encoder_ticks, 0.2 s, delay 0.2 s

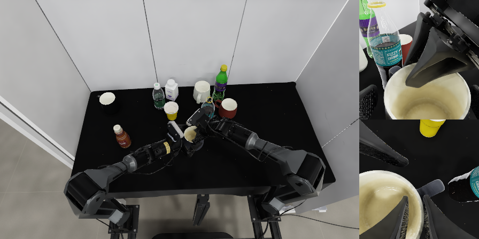R joints 46 86 -68 -13 43 7, 292 -39 174, 48 34 -81, 69 -71 11, 14. L joints -43 81 -39 42 -25 -31, 266 -12 172, 48 -82 -32, -87 -50 0, 99. Camera -145 48 965, 53 -1 -85, -7 -100 -3
2576,3022,1274,1906,2535,2129,14,1562,2971,1608,2523,1763,1696,99

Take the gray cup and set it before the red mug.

2579,3015,1267,1906,2511,2120,0,1575,2947,1636,2562,1773,1664,100
